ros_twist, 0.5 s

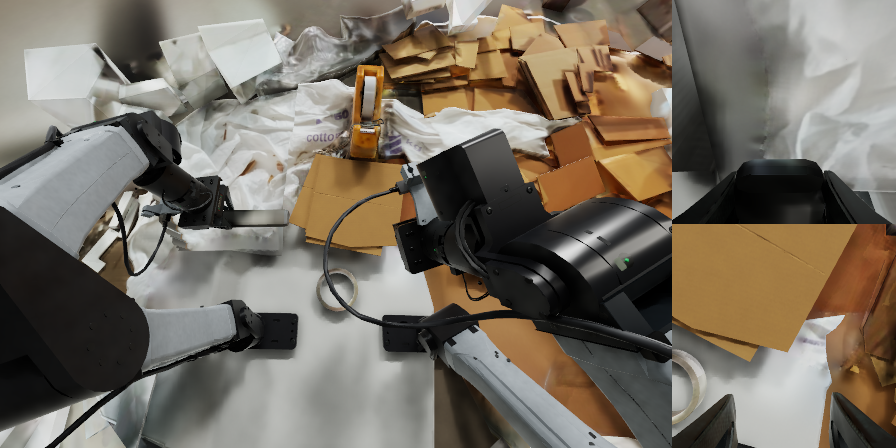R 166 -117 186, 35 10 -93, 32 -95 2, 46. L 230 252 75, -3 -16 -99, 100 3 -3, 39. Camera 54 6 561, 32 1 -95, 2 -100 -1

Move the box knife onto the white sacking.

right_twist: {linear: {x: -0.051, y: 0.049, z: -0.061}, angular: {x: -0.02, y: 0.03, z: 0.12}}
right_gripper: {position: 0.046}
left_twist: {linear: {x: 0.069, y: 0.112, z: -0.012}, angular: {x: -0.01, y: -0.01, z: 0.28}}
left_gripper: {position: 0.000}
